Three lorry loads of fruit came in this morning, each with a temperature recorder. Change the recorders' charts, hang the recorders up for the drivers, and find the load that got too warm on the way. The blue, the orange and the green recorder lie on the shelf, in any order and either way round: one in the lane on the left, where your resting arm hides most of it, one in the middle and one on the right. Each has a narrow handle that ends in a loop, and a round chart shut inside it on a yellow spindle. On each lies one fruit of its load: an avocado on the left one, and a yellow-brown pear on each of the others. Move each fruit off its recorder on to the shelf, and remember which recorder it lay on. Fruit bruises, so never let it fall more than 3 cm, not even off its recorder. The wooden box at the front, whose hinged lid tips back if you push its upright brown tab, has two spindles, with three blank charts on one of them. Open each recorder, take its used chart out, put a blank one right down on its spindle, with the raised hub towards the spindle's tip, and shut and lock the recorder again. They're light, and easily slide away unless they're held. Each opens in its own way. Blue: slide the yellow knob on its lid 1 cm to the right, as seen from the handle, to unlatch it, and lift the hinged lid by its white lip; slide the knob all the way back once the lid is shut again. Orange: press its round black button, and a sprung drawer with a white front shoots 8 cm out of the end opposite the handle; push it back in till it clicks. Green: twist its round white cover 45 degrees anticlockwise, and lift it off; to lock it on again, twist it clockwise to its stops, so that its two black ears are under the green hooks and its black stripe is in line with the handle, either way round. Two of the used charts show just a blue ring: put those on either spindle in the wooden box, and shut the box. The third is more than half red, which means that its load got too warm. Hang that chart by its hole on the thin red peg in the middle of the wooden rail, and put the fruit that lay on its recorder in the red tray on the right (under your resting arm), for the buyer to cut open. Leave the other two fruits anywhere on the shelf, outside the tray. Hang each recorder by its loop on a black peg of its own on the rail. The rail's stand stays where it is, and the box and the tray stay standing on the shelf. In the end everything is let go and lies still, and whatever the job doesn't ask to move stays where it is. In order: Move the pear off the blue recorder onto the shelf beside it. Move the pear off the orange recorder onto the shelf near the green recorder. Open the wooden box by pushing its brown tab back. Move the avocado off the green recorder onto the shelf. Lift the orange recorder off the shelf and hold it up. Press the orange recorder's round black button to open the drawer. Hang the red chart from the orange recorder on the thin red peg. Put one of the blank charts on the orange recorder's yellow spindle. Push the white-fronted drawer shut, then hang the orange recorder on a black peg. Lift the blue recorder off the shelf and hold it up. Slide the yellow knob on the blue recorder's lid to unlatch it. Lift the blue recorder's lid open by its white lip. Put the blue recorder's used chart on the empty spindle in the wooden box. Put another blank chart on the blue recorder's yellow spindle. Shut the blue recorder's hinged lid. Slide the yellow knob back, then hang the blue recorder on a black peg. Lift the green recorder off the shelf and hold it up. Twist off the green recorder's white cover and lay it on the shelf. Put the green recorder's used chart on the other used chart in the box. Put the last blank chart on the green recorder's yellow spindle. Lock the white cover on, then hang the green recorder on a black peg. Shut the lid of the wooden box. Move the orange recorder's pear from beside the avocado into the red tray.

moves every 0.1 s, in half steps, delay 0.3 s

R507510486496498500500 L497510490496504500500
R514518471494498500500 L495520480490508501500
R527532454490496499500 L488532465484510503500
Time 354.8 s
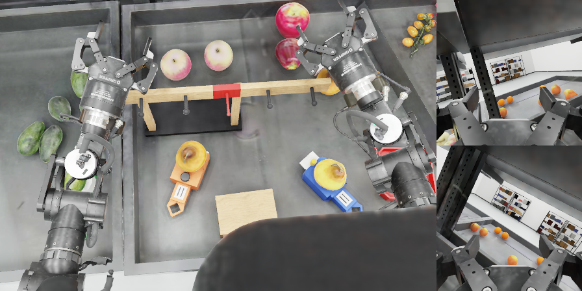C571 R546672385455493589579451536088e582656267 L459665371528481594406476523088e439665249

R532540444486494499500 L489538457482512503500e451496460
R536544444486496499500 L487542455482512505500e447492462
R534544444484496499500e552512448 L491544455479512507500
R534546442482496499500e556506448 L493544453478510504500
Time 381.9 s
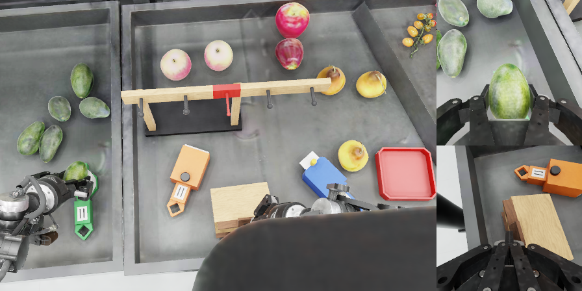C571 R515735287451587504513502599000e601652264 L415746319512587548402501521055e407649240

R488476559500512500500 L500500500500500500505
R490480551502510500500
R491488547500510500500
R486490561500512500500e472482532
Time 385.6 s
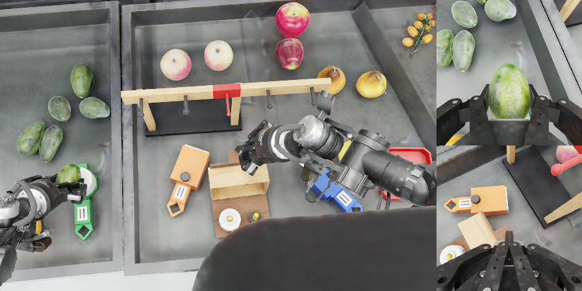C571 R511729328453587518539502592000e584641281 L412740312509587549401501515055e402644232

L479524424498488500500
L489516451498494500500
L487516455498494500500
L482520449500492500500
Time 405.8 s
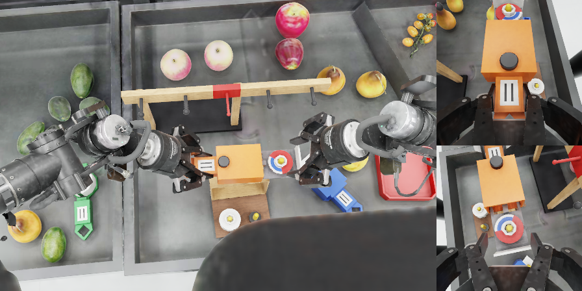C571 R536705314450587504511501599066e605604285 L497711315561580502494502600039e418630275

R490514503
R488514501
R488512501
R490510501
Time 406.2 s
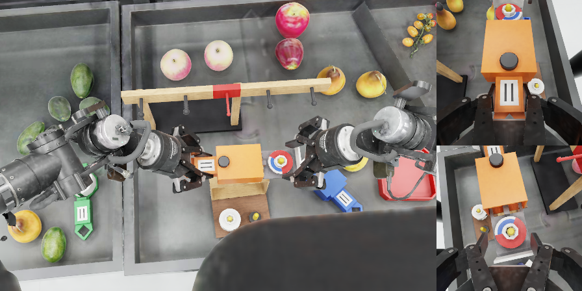C571 R534709314449586504512502599066e603607285 L497711315561580502494502600039e418630275

R492510503
R492510503
R494506504
R496502502
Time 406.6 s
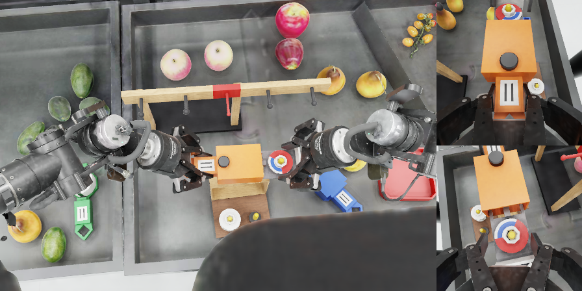C571 R532711314449586504512502599066e602609286 L497711315561580502494502600039e418630275

R496498502
R496498502
hold
hold
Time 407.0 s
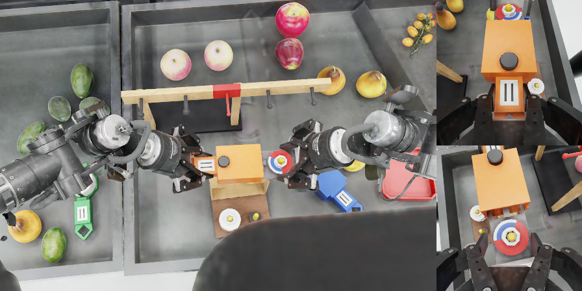C571 R531712314449586504512502599066e601610286 L497711315561580502494502600039e418630275

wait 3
R500500502500500500495
R500500502500500500495
R500500500500500500490
R500500498500500500490
R500500498500500500490
R502500500500500500490
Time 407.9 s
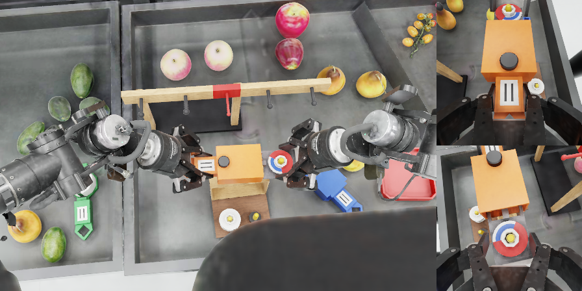C571 R531712315449586505512502599060e601610286 L497711315561580502494502600039e418630275

R500500500500500500490
R500500498500500500490
R500500500500500500495
R500500500498500500495
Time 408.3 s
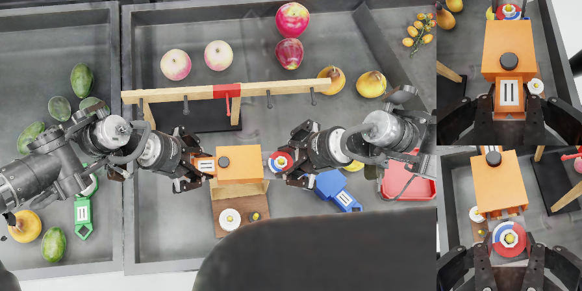C571 R531712315449586505512502599052e601610286 L497711314561580502494502600039e418630275

R500500500498500500495
R500500500500500500505
hold
hold
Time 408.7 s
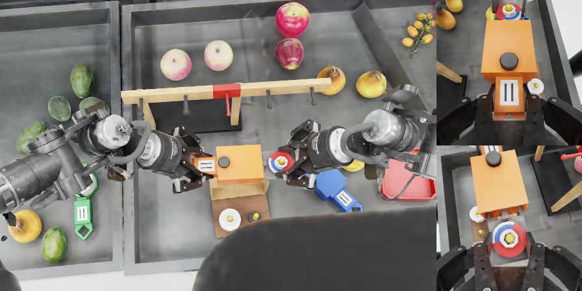C571 R531712315449586504512502599052e601610286 L498711314561580502494502600039e418630275

R500494498
R500488498
R500474500
R502464500 Le505482512
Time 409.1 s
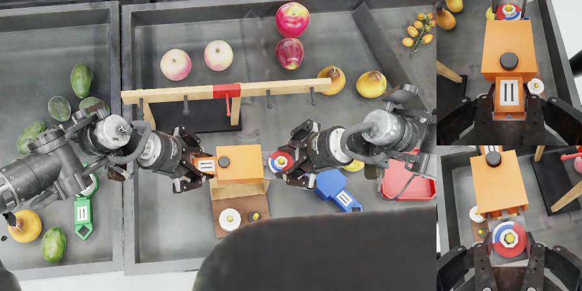C571 R532712315449586505512502599052e601609286 L498711314561580502494502600039e418629275

R516460503502498502500 Le505478514
R530464506 L498498504
R527476512512490503500 L484502493502496500490
R515488513522482506500 L469506482502490502490
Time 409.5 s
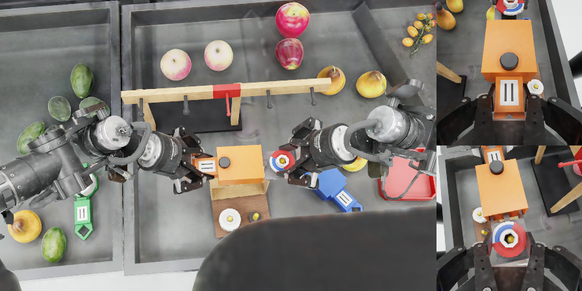C571 R532706314448585504511502599052e603606285 L497711315560580503494502600039e418628275

R505498510522482506500 L448506472502486502490
R499502508520482505500 L438506467502486500490e448472464
R498504506518484505500 L438508469502486500490e456474467
R499504508518486503500 L438506471500488498490
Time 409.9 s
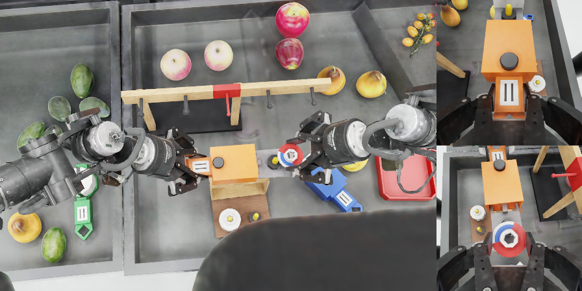C571 R535702316445583508500490600052e607603283 L492711313559580508488499599039e413626272

R499504508520486503500 L434504469496488496490
R497502508518486503500 L434508471494488498490
R500502506518486503500 L436508471494490498490
R497502510522484504500 L434506469494490498490
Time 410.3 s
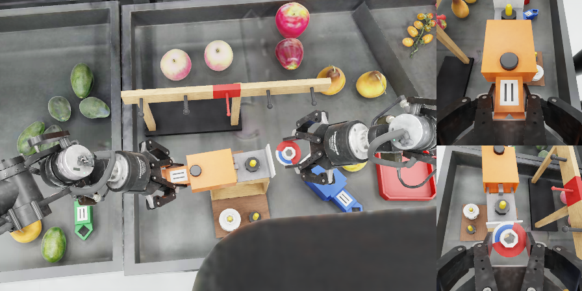C571 R534702317440579513488475596052e607604283 L479711308560579515480497598039e404622265

R497504508520486501500 L436508471496488498490
R497502510520488501500 L438508473496488498490
R493500510522486502500 L434508471494488498490
R494502506520486501500 L438506473496488498490
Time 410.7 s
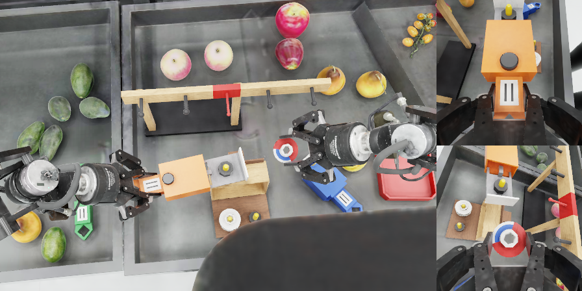C571 R533702319437576517478461590052e608605283 L466712304559579517474499597039e399619257

R489502507524484502500e504518496 L449506480496490498490
R489502513530482502500e504522496 L457504483496490496490
R487504515532486502500 L475502490498492498490
R483504515534486500500 L491504491
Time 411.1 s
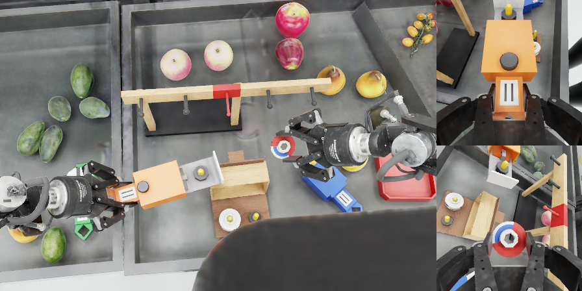C571 R531702321434572522468446578052e607607283 L455713300559578519469500595039e395616251

R477506510534486498500 L502502496
R473506512534488498500 L502500496
R469506512534492498500 L502500496
R469508512536494497500 L502500496
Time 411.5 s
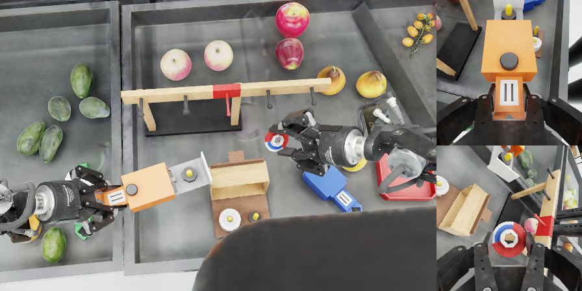C571 R528702326431564533460428557052e607611283 L451713299559578520467500594039e394615249

R465510510536496497500
R461510511536496497500 Le503492512
R461512511536500495500 Le503492512
R461514513536504495500e470562496
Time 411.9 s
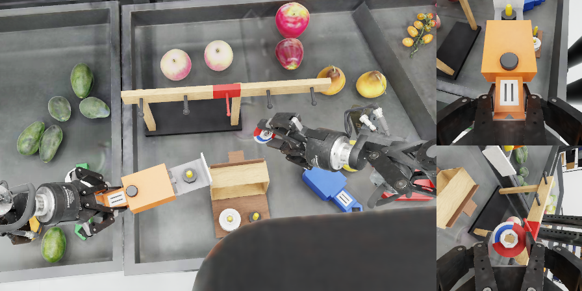C571 R521703330431555546456417534052e602617285 L452713298559578520466501594039e394615250

R457516511534506496500e469568490
R463518509528508496500 L500502496
R472512502518504497500
R476506504516504499500
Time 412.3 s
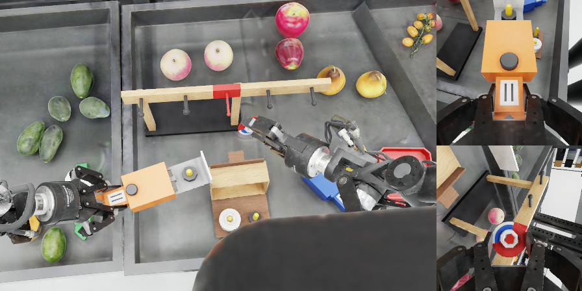C571 R514704335434542562453412510052e596626285 L452713299559578521466501594039e394614251

R481506509516508497500e483542483
R480508505514506497500e485544481
R488512503510506499500
R490510503508506499500
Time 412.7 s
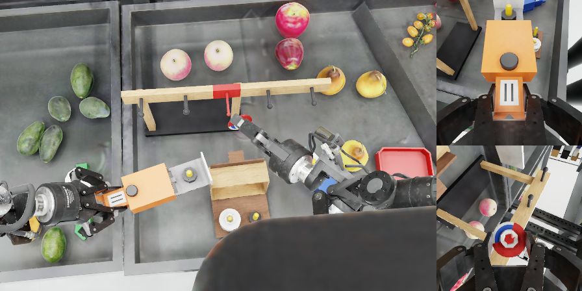C571 R509704338438534570451413499052e591634283 L452713298559578520466502594039e395614251

R486504503510506499500
R486504505512506499500
R488504503508504499500e491532479
R492504499e503522482 Le503494510
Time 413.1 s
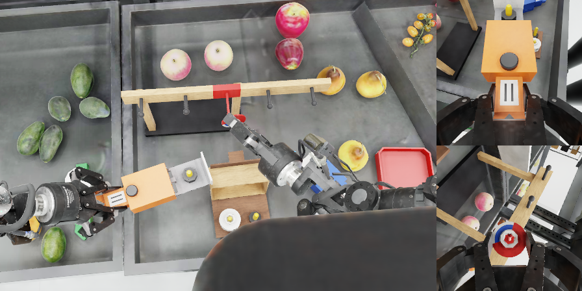C571 R507706339442530576449414495052e587641280 L452713298559578520466502594039e395614251

R504510498 Le503494510
R504506500
hold
L498504498
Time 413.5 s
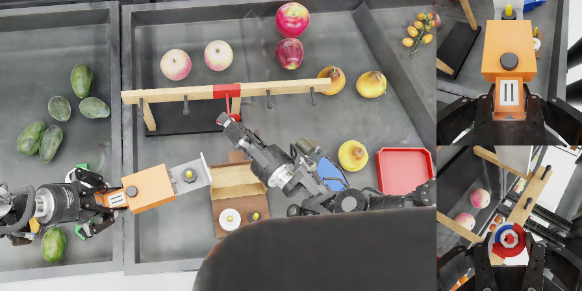C571 R505706340443527578449414493052e586644278 L452713298559578520466502594039e395613252

hold
hold
hold
hold
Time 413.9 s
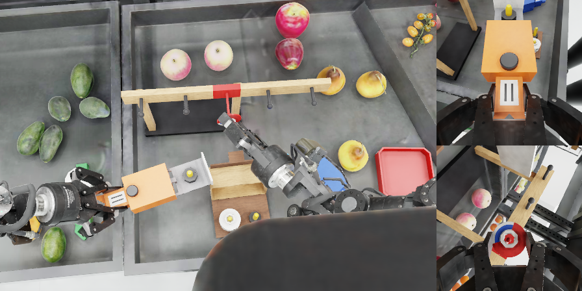C571 R505706340443527578449414493052e586644278 L452713298559578520466502594039e395613252

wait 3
R500500502
R500500506
R500500506
R500498506e507510490
R499498508e507512488
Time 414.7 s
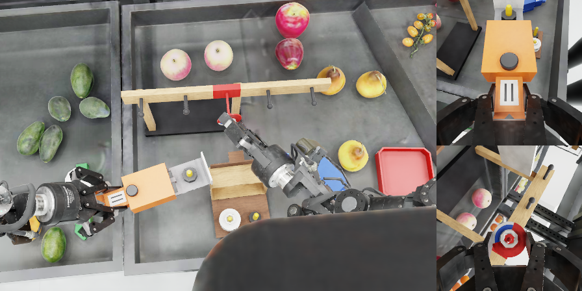C571 R505707340444527578449415493052e586645278 L452713298559578520466502594039e395613252

R506506506
R503504512
R501500516
R499498518
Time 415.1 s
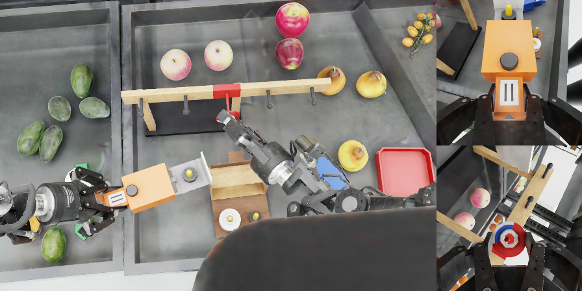C571 R505706342443527578449414493052e586646277 L452713298559578520466502594039e395613252

R497496520e499510492
R497496520e497512490
R501506514
R499504508
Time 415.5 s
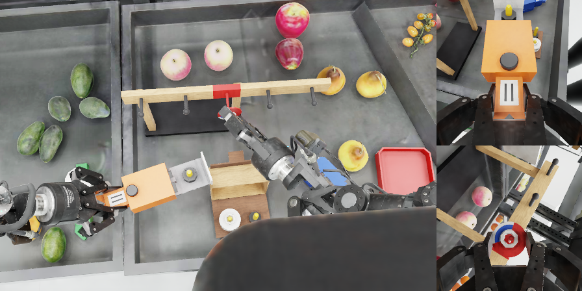C571 R505706345443527578449414492052e586646277 L452713298559578520466502594039e395613252

R497500510
R497500514
R497498516
R497498514
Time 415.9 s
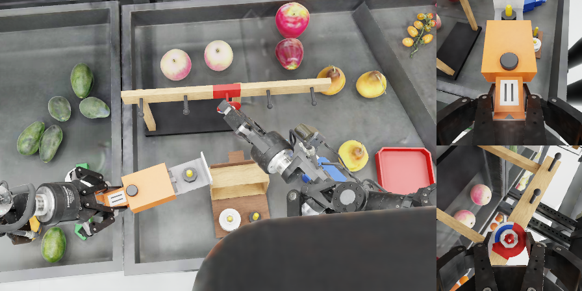C571 R505707347444528578448415493052e585647276 L452713298559578520466502594039e395613252

R497498512e497510492
R496496506e499510492
R500504498
hold
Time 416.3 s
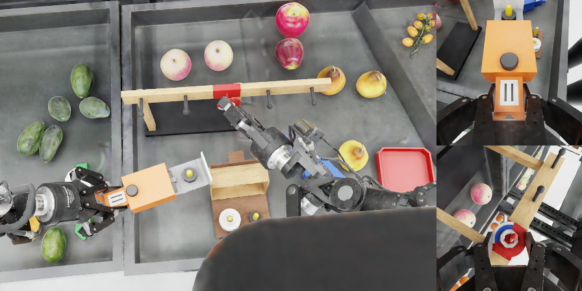C571 R504706351443527578449415492052e584648276 L452713298559578520466502594039e395613252

hold
hold
R500500500500500500516
R500500500500500500516
R500500500500500500511
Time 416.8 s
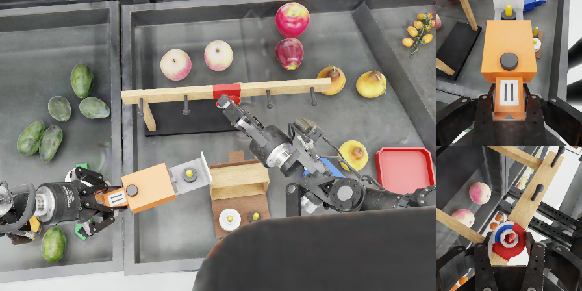C571 R505707350443527578449414493052e584649275 L452713298559578520466502594039e395613252

hold
hold
hold
hold
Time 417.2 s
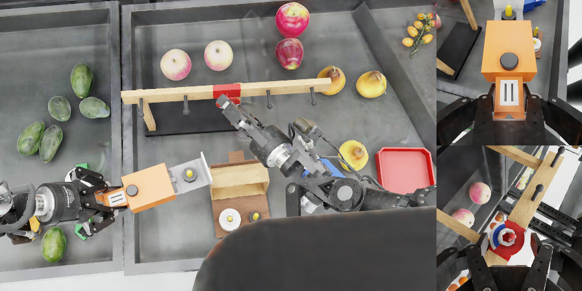C571 R505707350443527578449414493066e584648275 L452713298559578520466502594039e395613252

hold
R500500498
R507496488
R515494481
R531494466
R539490453
R535502452488500505500e558504472
R529514458477500510500e552508468
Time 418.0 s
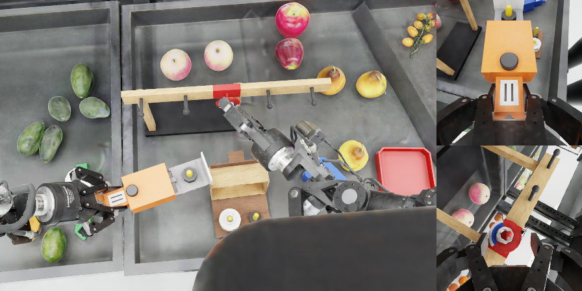C571 R507705346443527578449414492066e589648274 L452713298559578520466502594039e395613252

R525528462469502514500
R515532465465504516500
R510528467467504516500
R507528464467504518500
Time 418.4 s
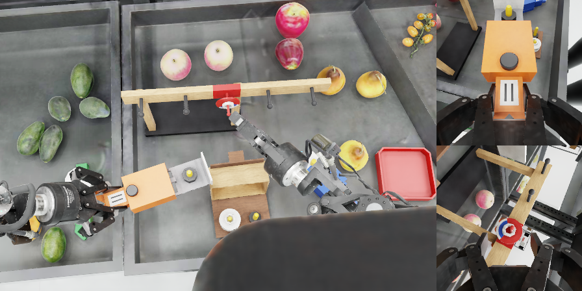C571 R511707337441533573455411505066e598648270 L452713298559578520466502594039e395613252

R509532465465506518500
R507532462465506516500
R505532460465508516500
R505532460465508516500
